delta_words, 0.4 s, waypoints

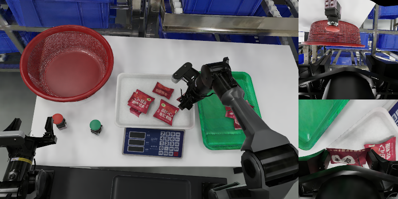R 217 705 330, -3 99 14, -70 8 -71, 70. L -301 708 221, -5 30 95, -100 5 -7, 86. Camera 857, 9 91 41, 100 -10 0

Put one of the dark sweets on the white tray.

R left 60 down 10 near 29 tipnear 4 ccw 14 tipright 1 close 6 L right 0
